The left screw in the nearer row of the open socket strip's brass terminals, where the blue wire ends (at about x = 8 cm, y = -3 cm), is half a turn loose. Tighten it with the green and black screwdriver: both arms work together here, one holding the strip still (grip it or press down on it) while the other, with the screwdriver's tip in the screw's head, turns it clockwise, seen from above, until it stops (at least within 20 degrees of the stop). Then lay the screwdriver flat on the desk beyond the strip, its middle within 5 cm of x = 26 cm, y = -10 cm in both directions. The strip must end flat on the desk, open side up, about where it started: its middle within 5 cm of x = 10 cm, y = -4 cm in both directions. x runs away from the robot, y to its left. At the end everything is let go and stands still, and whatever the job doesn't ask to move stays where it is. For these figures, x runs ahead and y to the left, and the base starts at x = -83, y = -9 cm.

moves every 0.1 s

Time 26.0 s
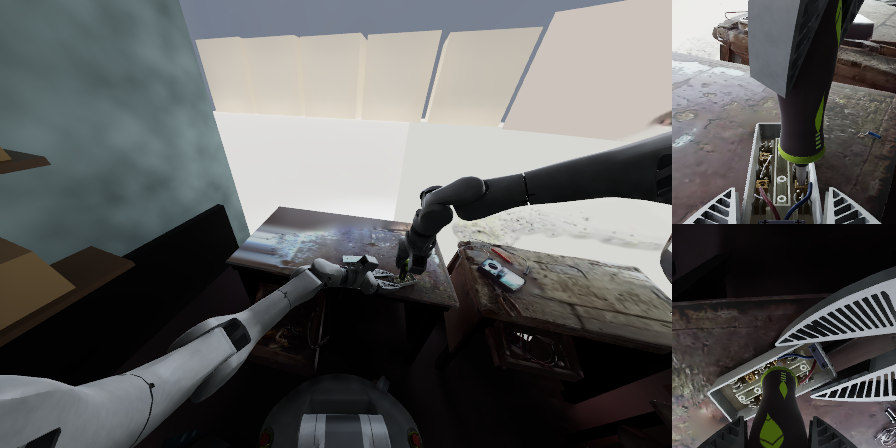C534 R565634378509594532404500529036e616519300 L561655379587542525528499404050e436589294 E500533

R497505495499519501490
R497505495499519501490
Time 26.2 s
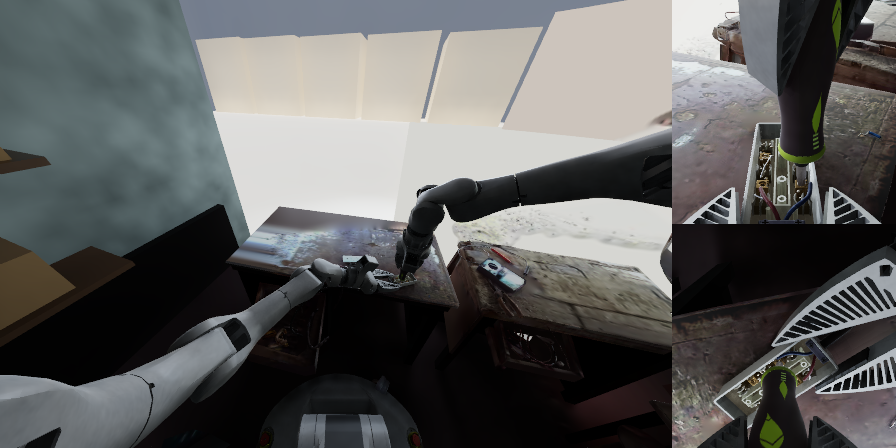C534 R565634378513594530409499542036e614520302 L561655379587542525528499404050e436589294 E500533

R496505495499519500490
R496505495499519500490
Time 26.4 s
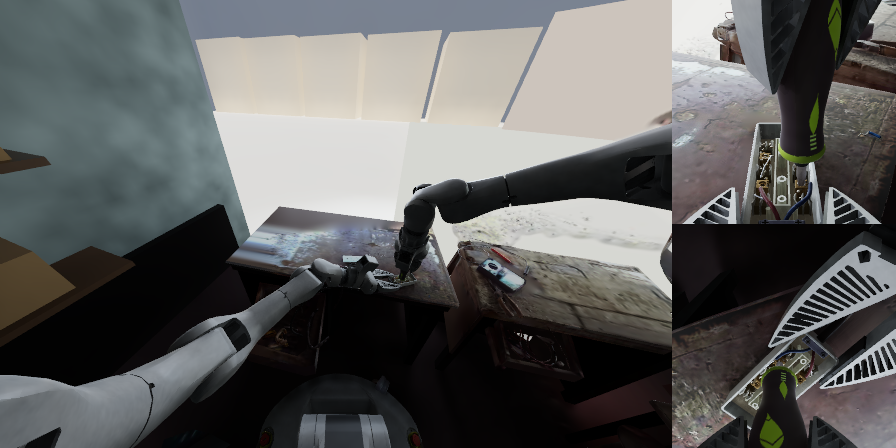C534 R565634378517594528415499552036e613521304 L561655379587542525528499404050e436589294 E500533

R496506496499519501490
R496506496499520501490
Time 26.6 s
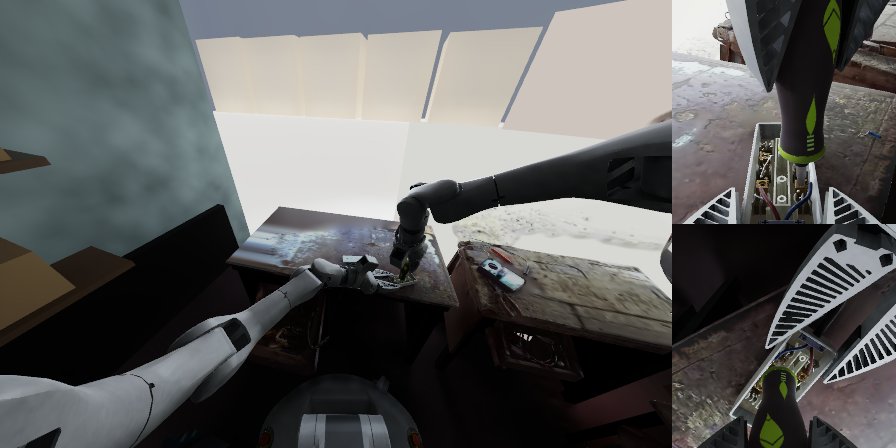C534 R566634378521594525425499566036e609522307 L561655379587542525528499404050e436589294 E500533

R495506496499520501490e480498516
R495506496499519501490e479496516
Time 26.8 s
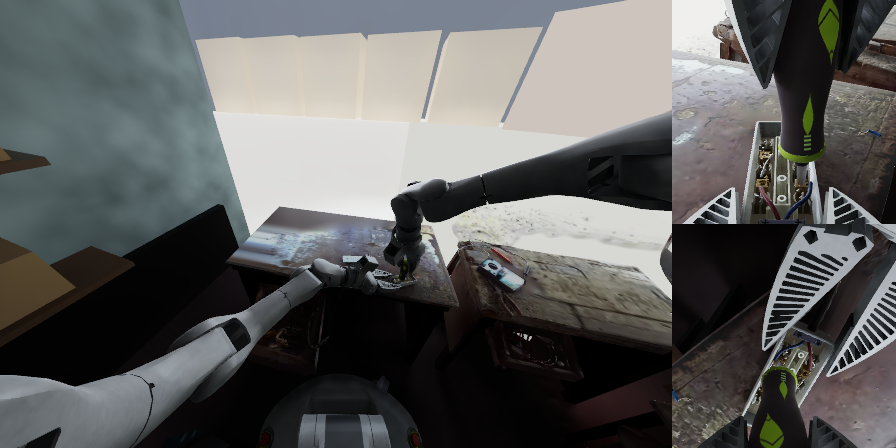C534 R566635378524595522434499575036e607522310 L560655379587543525528499404050e436589294 E500533

R495504497499518501490
R495504497500518501490
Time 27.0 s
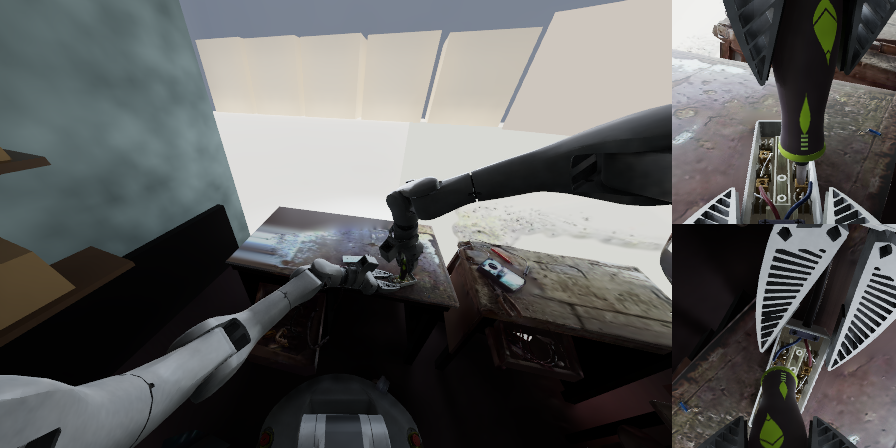C534 R566635378527595518447499585036e602522313 L560656379587543525528499404050e436589294 E500533

R495504497500519500490
R494505498499519500490e477502513
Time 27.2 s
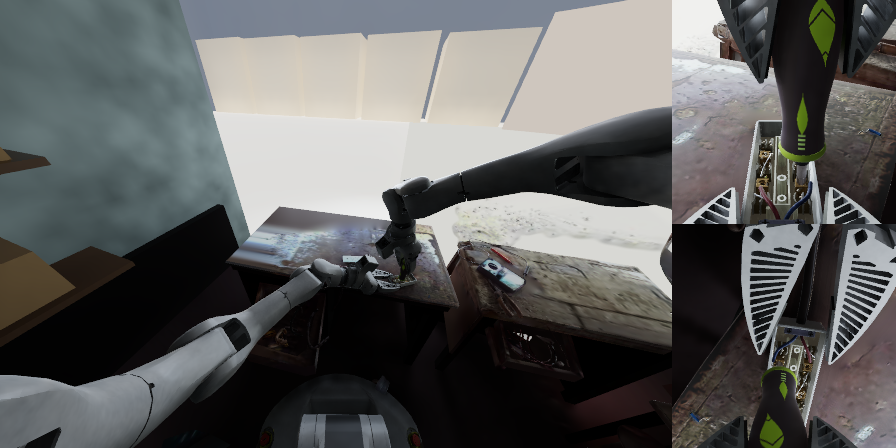C534 R566635378529595515457499590036e600523314 L560656379587543525528499404050e436589294 E500533

R495505498499519501490e477501513
R495504499500518501490
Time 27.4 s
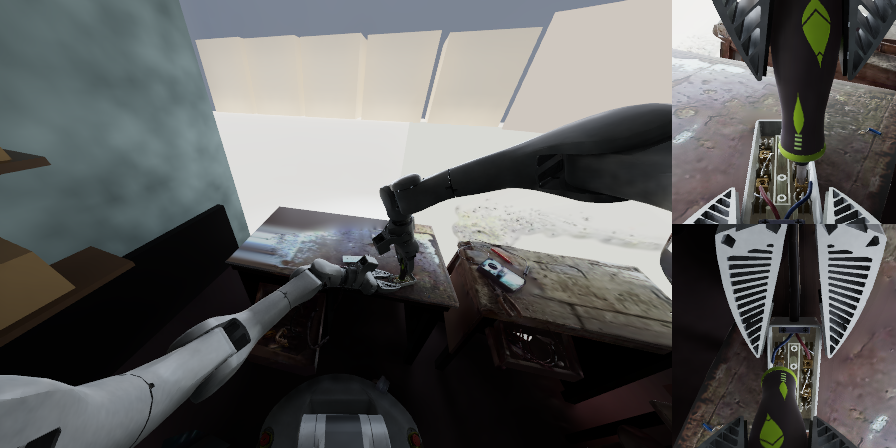C534 R566635378531595509474499597036e594523317 L560656379587543525528499404050e436589294 E500533

R495504499500519501490 L501498500
R495504499500519500490 L501498500
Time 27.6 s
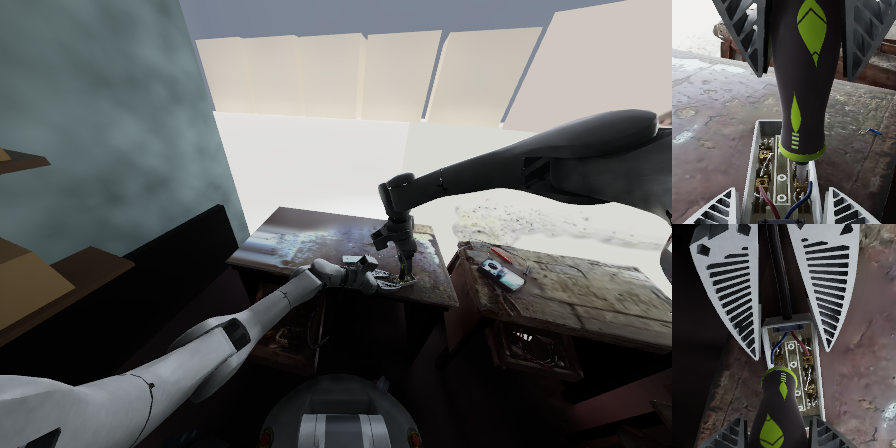C534 R566635378532595504488499599036e591525319 L560656380587543525528499404050e436589294 E500533

R495505499500519500490e478505509 L501498500
R495505499500519501490e478503508 L501498500
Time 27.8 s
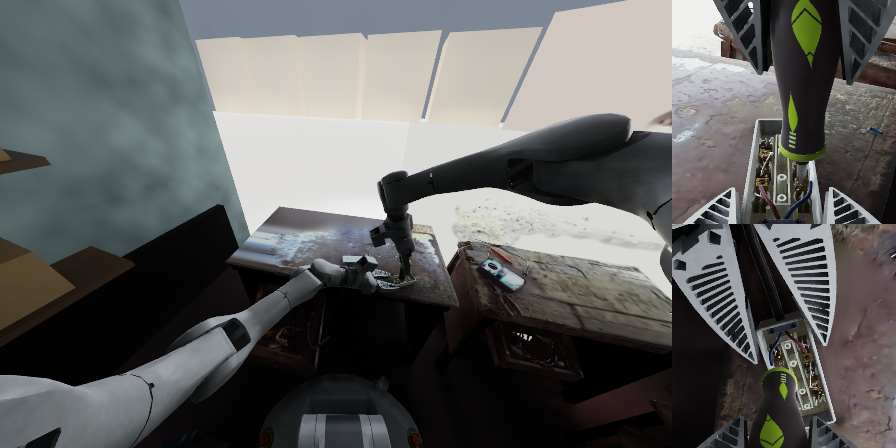C534 R566635377532595501500499600036e588526320 L560656380587543525528499404050e436589294 E500533

R496503500500518500490 L502498500
R494506500500528501490e469508510
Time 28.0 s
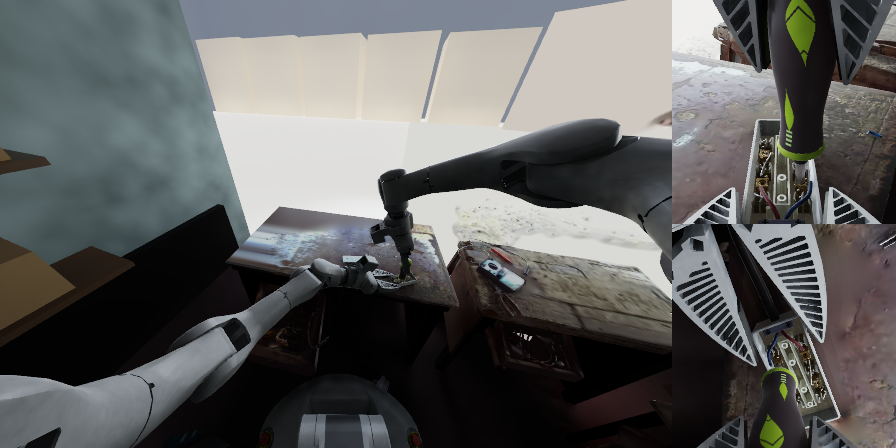C534 R566634378532595496515499599036e585528321 L560655380587543525528499404050e436589294 E500533

R495507499500519500490e475501507
R497501501500509500490 L501497500
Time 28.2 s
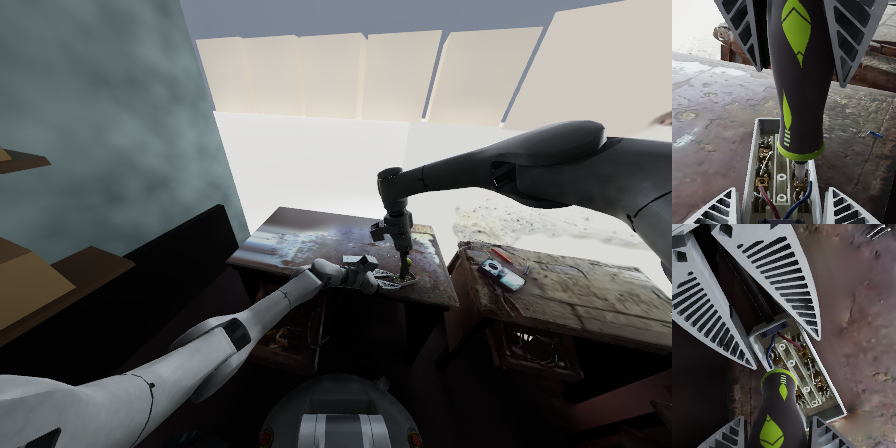C534 R566634378531595494521499598036e582528322 L561655380587542525528499404049e436589294 E500533

R495506499500511501490e482498504
R495506500500504500490e488493503
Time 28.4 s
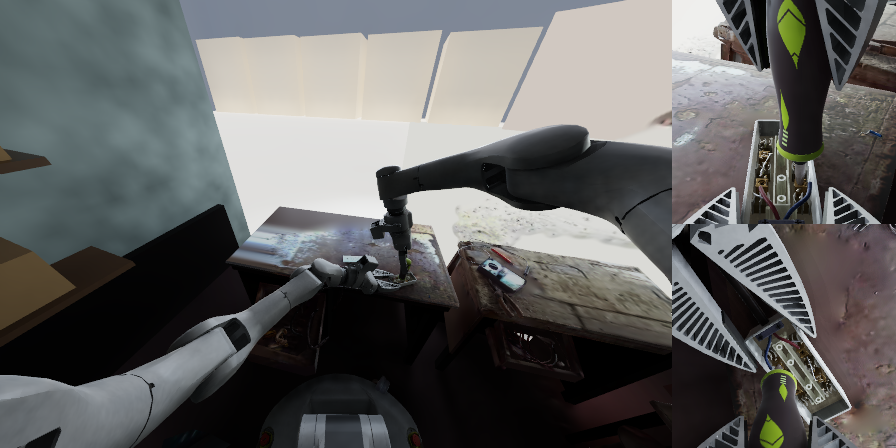C534 R566634378531595491529499596036e580529322 L560655379587542525528499404049e436589294 E500533

R496506499e493493501
R495506500e494495501
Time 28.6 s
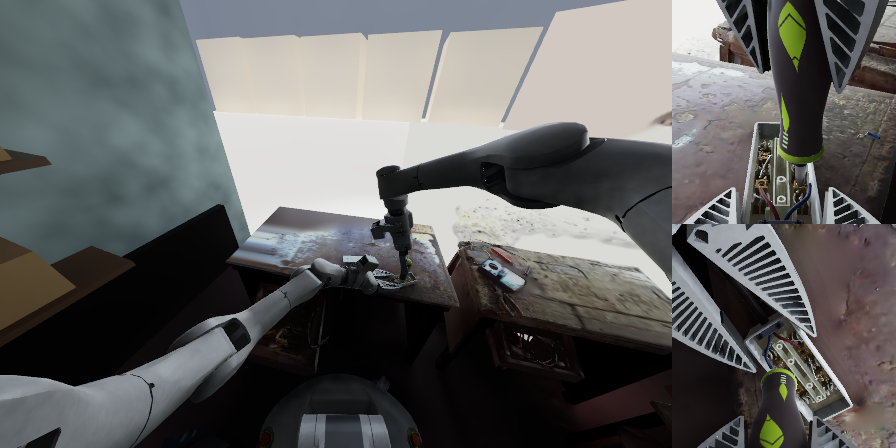C534 R566634377531595491530499595036e580528322 L561655379587542524527499404049e436589294 E500533

R500500500500500500490e495496501
R500500500 L499501501500499500504 B500500500
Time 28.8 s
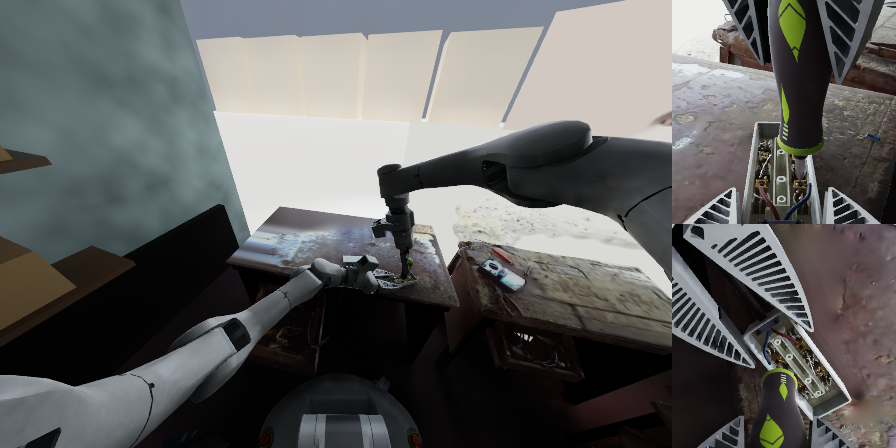C534 R567633377531595491531499595036e580528322 L561655379588542524527499404049e436589294 E500533

R500500500500500500490 L498502501
L498502500
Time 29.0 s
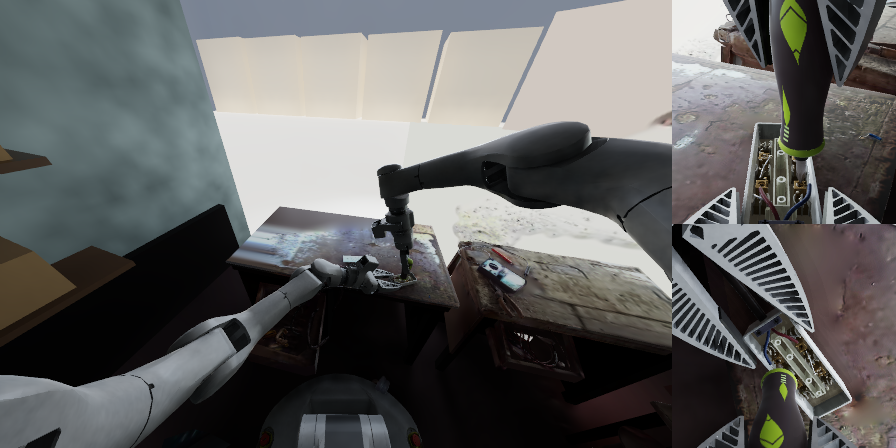C534 R567633377531595491531499595036e580528322 L561654379587542525528499404049e436589294 E500533

L499502500
L498503500
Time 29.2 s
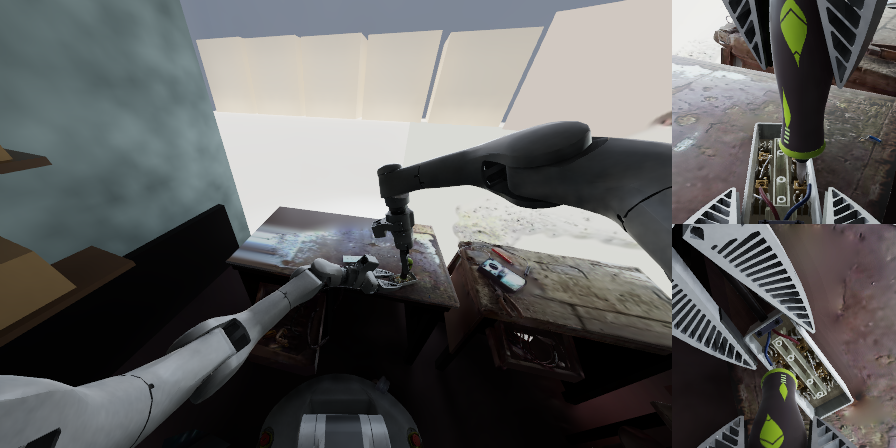C534 R567633377531595491531499595036e580528322 L561654379588542525528499404049e436589294 E500533

L498503500
R501492499501499501490 L499503500
R502483497 L499502500
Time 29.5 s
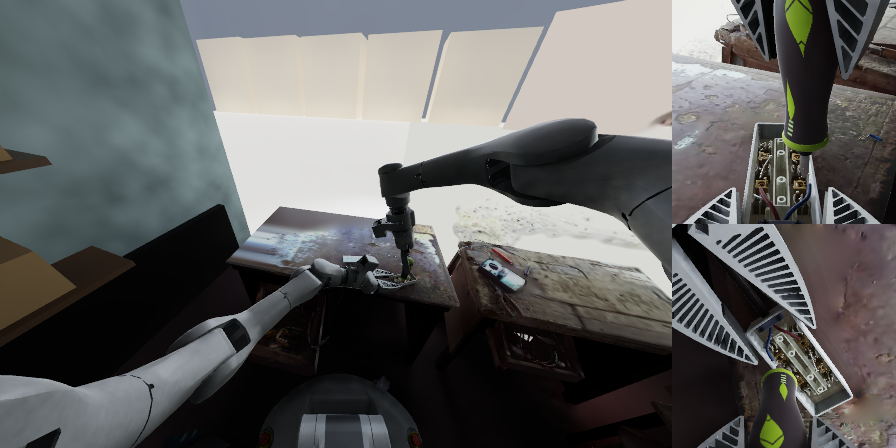C534 R567633377531595491530499595036e581527322 L561655379587542525528499404049e436589293 E500533

R509467501508502506490
R515456504514504511490
